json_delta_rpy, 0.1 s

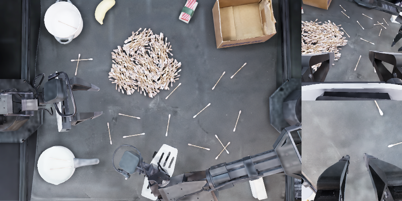R -157 -3 56, 13 13 -98, 91 -42 7, 23. L 25 163 145, 6 -89 -45, -96 -17 22, 64. Camera -9 7 858, 5 1 -100, 0 -100 -1

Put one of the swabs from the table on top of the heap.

{"right": {"position": {"x": 6.6, "y": -28.3, "z": -0.5}, "rotation": {"roll": -2.1, "pitch": 1.2, "yaw": 2.7}, "grip": 0.35}}
